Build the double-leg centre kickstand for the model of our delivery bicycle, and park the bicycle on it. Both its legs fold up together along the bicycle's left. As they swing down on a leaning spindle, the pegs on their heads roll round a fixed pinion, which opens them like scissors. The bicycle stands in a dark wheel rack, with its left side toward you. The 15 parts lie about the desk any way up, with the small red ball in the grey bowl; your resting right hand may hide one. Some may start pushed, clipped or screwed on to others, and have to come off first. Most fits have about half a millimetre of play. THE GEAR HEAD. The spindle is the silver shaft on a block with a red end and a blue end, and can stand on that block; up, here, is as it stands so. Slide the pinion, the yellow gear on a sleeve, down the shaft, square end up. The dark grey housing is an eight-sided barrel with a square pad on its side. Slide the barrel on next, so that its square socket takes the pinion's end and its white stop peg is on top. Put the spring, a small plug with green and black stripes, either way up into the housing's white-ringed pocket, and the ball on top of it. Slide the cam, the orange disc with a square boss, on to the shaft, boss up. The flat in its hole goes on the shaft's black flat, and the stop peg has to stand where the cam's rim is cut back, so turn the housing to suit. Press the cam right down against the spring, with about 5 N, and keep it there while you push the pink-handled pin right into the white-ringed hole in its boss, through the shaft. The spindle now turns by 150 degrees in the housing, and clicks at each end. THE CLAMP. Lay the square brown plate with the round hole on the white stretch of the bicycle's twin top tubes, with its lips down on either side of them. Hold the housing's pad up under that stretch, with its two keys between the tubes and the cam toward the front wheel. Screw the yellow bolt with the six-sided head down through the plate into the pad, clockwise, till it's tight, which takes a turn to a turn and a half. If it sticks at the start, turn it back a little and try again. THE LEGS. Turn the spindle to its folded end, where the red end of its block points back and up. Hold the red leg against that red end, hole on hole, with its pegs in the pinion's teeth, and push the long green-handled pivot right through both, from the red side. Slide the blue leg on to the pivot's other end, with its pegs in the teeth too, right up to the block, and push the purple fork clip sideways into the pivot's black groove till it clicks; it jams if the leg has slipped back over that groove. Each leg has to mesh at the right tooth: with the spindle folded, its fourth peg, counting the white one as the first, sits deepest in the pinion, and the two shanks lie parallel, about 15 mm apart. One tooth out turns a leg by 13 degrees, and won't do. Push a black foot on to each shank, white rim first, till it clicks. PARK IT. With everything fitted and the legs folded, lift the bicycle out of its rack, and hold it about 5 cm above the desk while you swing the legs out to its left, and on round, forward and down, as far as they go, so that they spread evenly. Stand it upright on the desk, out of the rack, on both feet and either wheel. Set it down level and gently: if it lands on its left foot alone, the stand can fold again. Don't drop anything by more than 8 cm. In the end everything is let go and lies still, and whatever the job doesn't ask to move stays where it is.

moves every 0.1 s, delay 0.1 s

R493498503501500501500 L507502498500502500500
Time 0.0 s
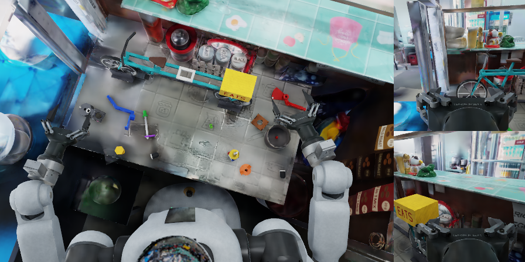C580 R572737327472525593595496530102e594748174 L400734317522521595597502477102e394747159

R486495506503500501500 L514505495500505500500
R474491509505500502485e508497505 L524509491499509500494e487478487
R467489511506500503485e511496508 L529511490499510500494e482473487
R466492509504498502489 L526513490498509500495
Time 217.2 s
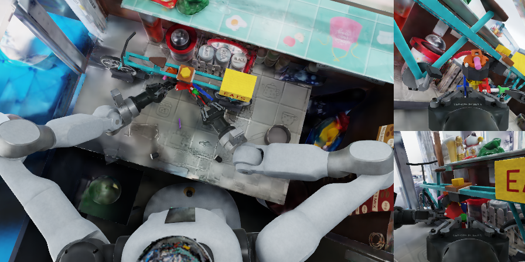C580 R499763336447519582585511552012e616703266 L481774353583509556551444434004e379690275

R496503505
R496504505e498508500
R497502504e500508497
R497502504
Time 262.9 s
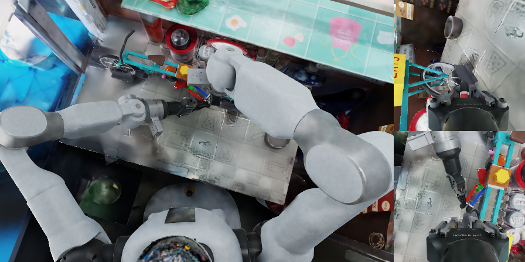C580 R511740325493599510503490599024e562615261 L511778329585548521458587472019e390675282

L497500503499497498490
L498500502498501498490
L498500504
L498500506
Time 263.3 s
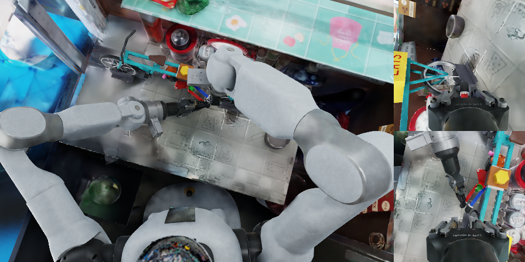C580 R511740325493599510503490599024e562615261 L510777328586546522460587470019e389676282

L498500505
L498499505
L498499505
L498500504
L498500504
L498500504
L498499503
L498499503
L498500503
L498500503
L498499503
L498499503
L498500503
L498500503
R498500503500501503500 L498499503500500500514
R496499506500502505500 L498499503500500500506
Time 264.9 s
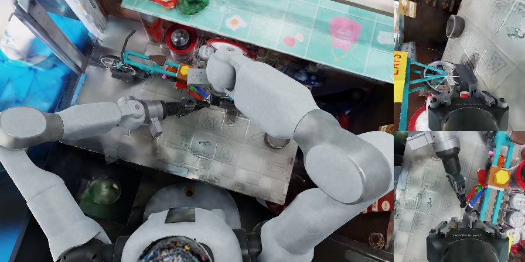C580 R510740325493599510503490599024e562616261 L510778329586546522461587471020e389676281

R493498511500503509511 L495498501
R489496516501504512511 L496497490
R488495520501505515519 L490491486499500501500
R486495522501505516513 L487487483498498502500
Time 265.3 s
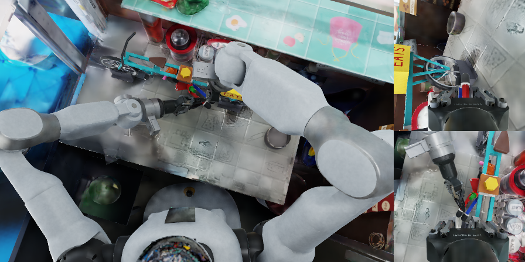C580 R507739329480597511509491599035e568618263 L507776331585546524461587471025e387674280

R486495523501506517519 L488482476497495506494
R486495522501506517513 L489480471496493508494
R486495522501506517519 L494475466495493509491
R486495522501506517513 L494477465495491511494
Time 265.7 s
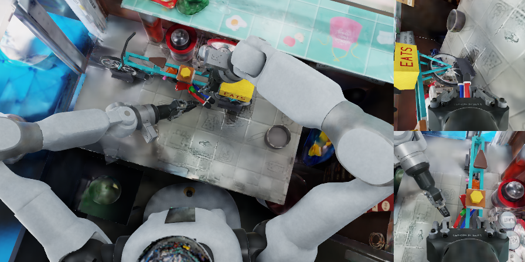C580 R501737338458590514518493598057e578625266 L500769325577555532456582463019e381664272

R487495520501505515519 L496475464495491511491
R489495519501504514513 L498475463495491511494
R491496514501503510509 L497476467496491511494
R496498510500503506500 L499479469496494509500
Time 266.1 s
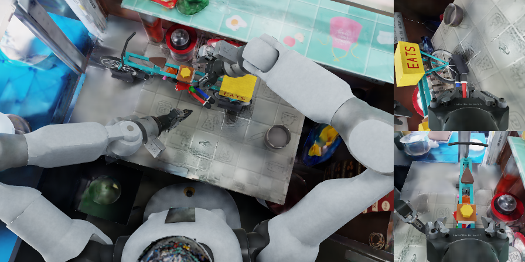C580 R496736344442580518525496597077e585632269 L496759316560569540452572450010e380652265

R496497506500502504500 L499485475497496507500e507481493
R499498504 L499488481498497506500
R500499502 L500491483498498505500
R500499502 L501492485498498504500
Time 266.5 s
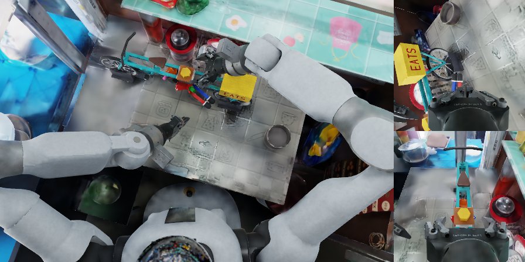C580 R495735346439577519527497596078e587634270 L494753310549576543450565443006e383644262

L500494487498498503500e516478495
L501495488499499503500e519474494
L500498492
L500499491499500503494
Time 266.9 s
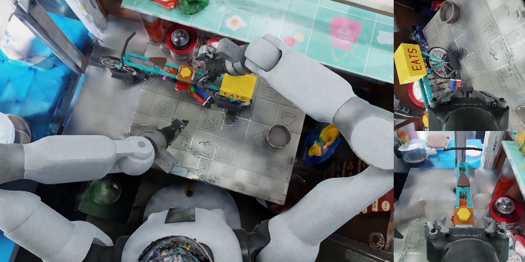C580 R495735346439577519527497596078e587634270 L493750307544578544450562440006e388637260

L499498491498499503494e516480493
L501496490499499503500e521474490
L499498493
L500501494
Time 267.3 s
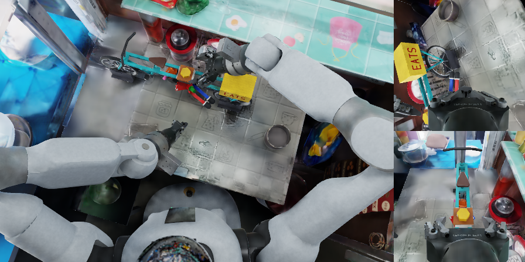C580 R495735346439577520527497596078e587634270 L492748305540580544450560438000e393630258

L501502495e505494497
L501502495e505494497
L501503496
L500503495
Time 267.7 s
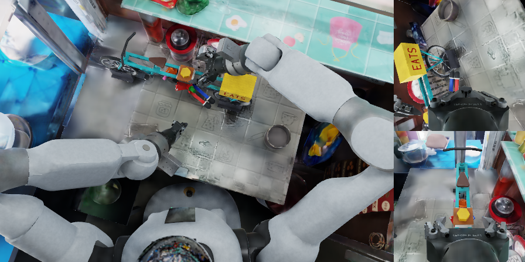C580 R495735346439577520527497596078e587634270 L492748305540580545449560438000e394629257

L500503496
L500502497
hold
hold
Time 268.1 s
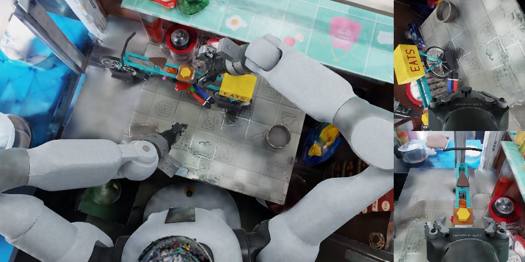C580 R495735347439577520527497596078e587634270 L492749304540581544449559438000e395629257

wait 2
R498505500
R497509501
R494519501
R491525502
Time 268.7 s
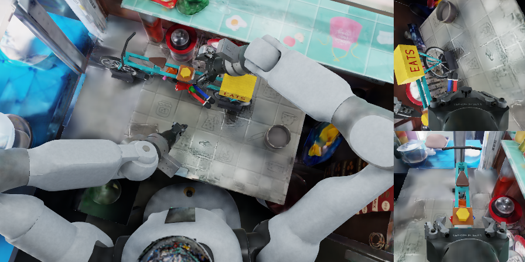C580 R494738347439576520528497596078e587635272 L492749304540581544449559438000e395628257

R493519500
R493515500500499500495e499510510
R492513502500499500495e499511510
R493516500
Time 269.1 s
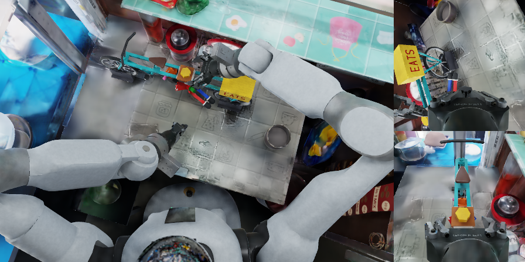C580 R491745348438576520527497596076e585638276 L492749304540581544449559438000e395628257

R496511502
R495508501
R495507501
R494507500
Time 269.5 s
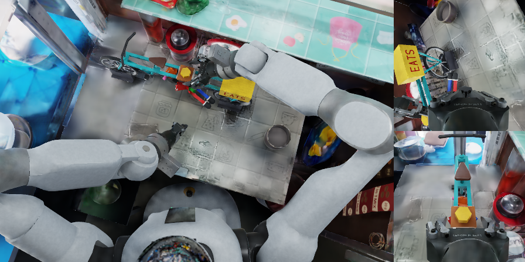C580 R489749349438576519527498596074e584641279 L492749304540581544449559438000e395628257

R495507500
R496505500
R496505500
R495505501
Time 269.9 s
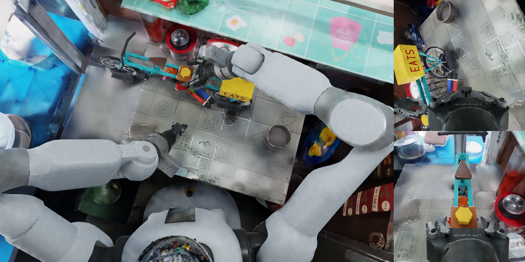C580 R488751349439576519527498596074e582642281 L492749304540581544449559438000e395628257

R496503500500500499465
R498501499500500499465
R500501499500500500475e503502500
R500501499500500500487e503502500
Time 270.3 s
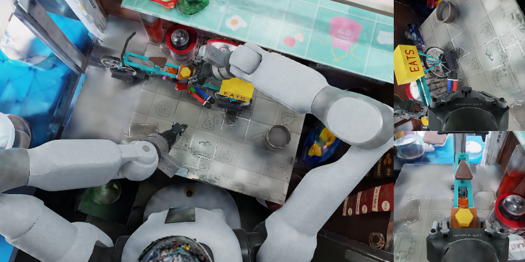C580 R487752349439577520528497596054e581643282 L492749304540581544449559438000e395628257

R500500499500500500486
R500500499500499499486
hold
hold
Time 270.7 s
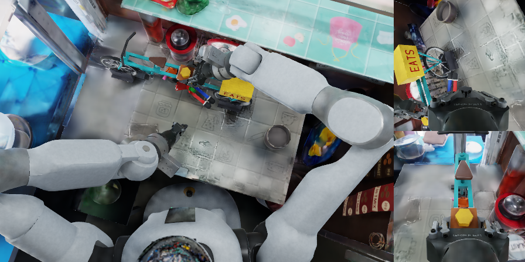C580 R487752349439577520527497596054e582643282 L492749304540581544449559438000e395628257

hold
hold
R500497499
R500494499
R500485500
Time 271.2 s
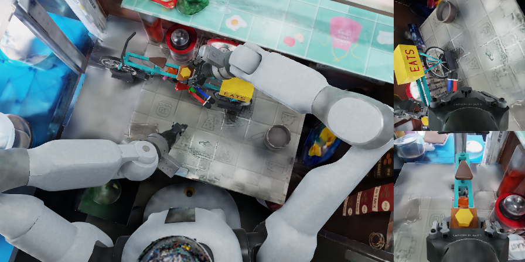C580 R487752349439577519527497596054e582643281 L492749304540581544449559438000e395628257

R498477501
R496470502
R495466502e510493489
R494466502501500503490e511495489
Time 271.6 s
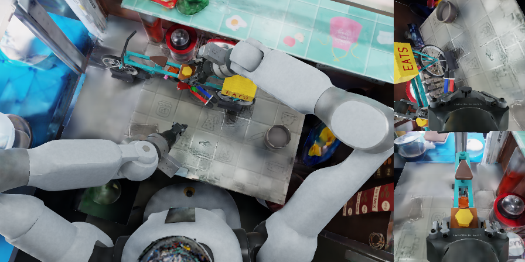C580 R488746348441579518527498596054e582640279 L492749304540581544449559438000e395628257

R494467503502500503490
R494473503502500503490
R495477504502501503490
R496485503
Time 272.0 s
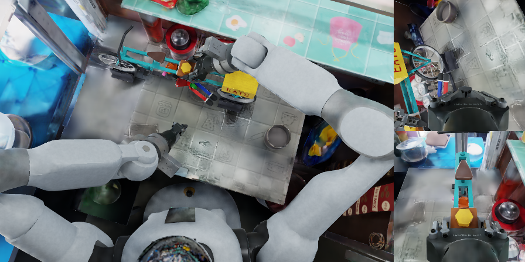C580 R488738348440578518527498596054e584638276 L492749304540581544449559438000e395628257

R496489503
R496490504
R496490504
R496490504
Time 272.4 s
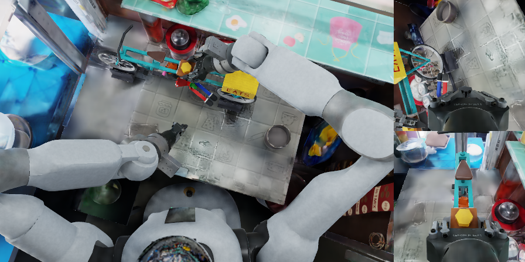C580 R488738348440578519527498596054e585638276 L492749304540581544449559438000e395628257

R497492504
R498495503
R499497502
R500498501
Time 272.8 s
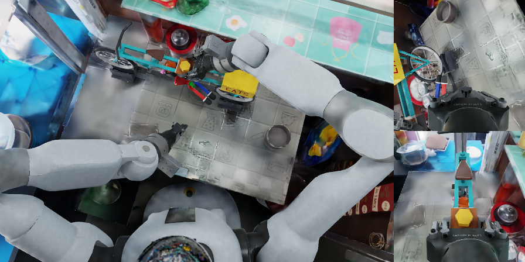C580 R487736349439577519527497596054e585638275 L492749304540581544449559438000e395628257

hold
hold
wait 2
R498500496
R497500492499499499490
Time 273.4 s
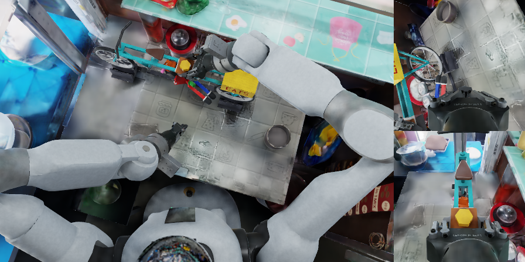C580 R487735349439577520528497596054e585637275 L492749304540581544449559438000e395628257

R495500482
R493501476
R491502470
R492503469498499499490e510501493
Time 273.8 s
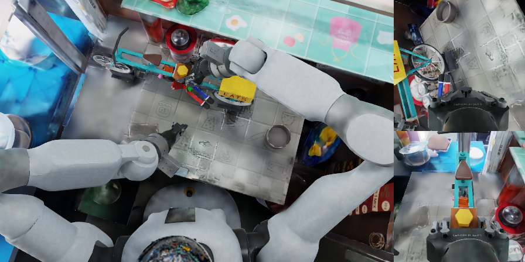C580 R485735343439577520527497596054e586636273 L492749304540581544449559438000e395628257

R493504469e510503494
R493504473
R495504479
R496503483
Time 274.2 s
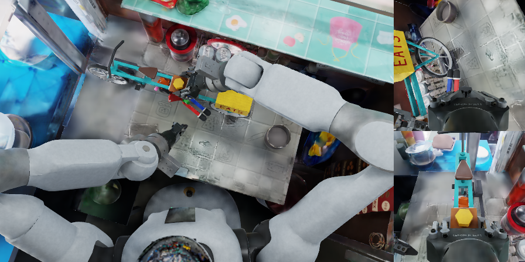C580 R482735333439578518527498596054e589636271 L492749304540581544449559438000e395628257

R498503486
R498504486
R498504488
R498503490
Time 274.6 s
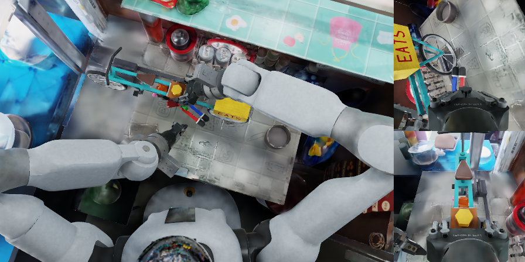C580 R480736328440578518527498596054e590635270 L492749304540581544449559438000e395628257

R500502493
R500502493
R499503492
R499503491
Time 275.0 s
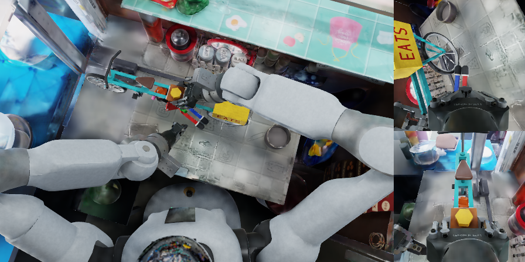C580 R480736326440578518527498596054e590635269 L492749304540581544449559438000e395628257

R500502494
R500501497
R501502498
R501502498
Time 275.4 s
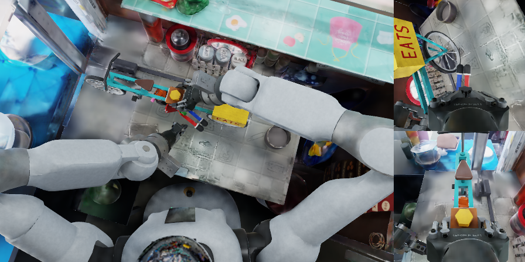C580 R479737324440578518526498596054e590635269 L492749304540581544449559438000e395628258

R501502498
R501502498
R501502499
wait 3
L503504503
L506509506
L509516510e526496514
L511519513e532496517
L509519514
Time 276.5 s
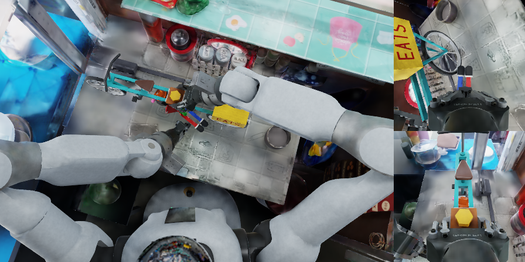C580 R480737324440578518526498596054e590635269 L496753306540581544449559438000e401629262

L508516512
L506513509
L505511508e516500507
L503508506e516497504
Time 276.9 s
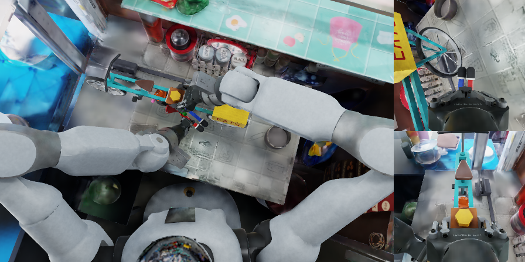C580 R480737324440578518526498596054e590635269 L499759310540581543449559438000e408630268

L502506505
L500504502501500498500
L498505499501501497500
L494508495501501496500
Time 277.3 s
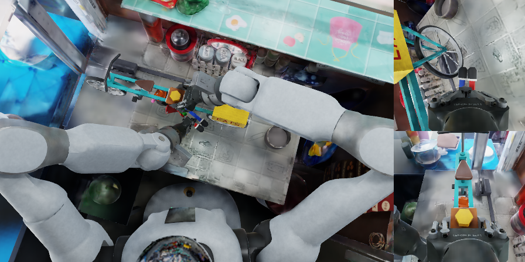C580 R480737324440578518526498596054e590635269 L500762311541579544449561439000e411631270

L493508494501501496500
L489513492502502493500e488511505
L487516492503503491500e484517507
L478523491502503490500
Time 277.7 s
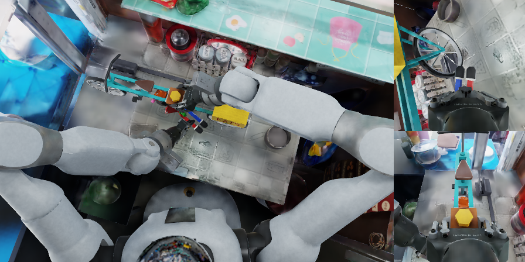C580 R480737324440578518526499596054e590635269 L498763310551572547453569444000e406635271

L473525492501504489500
L470526497500504489500
L473522505501504488500
L475520514502505487500
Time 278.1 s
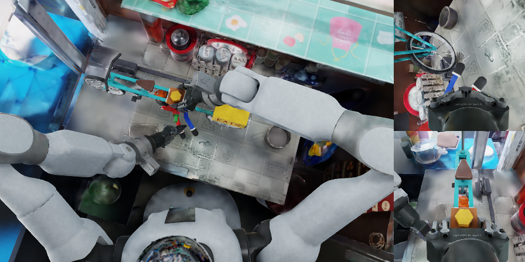C580 R480737324440578518526499596054e590635269 L490771307567560544462578451000e395646273

L475519519502505488500
L478516526502505488500
L482514528501506488500
L485512532501505490500
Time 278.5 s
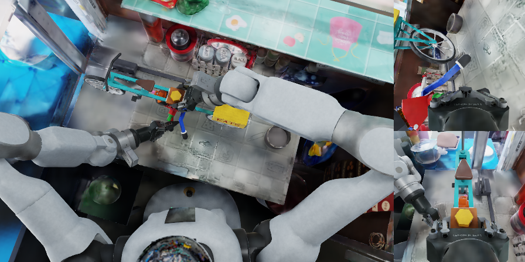C580 R480737324440578518526498596054e590635269 L483776313581545537473585455000e387658275

L489509535502504492500e492530505
L494505531502503494500e495522504
L495503527501501497500
L490498510
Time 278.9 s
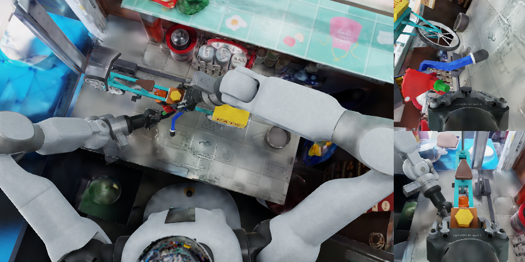C580 R480737324440578518526498596054e590635269 L480779323588535532480588457000e385667276

L484494495
L478490482499499502500
L478487476498499504500
L488490483e486486482
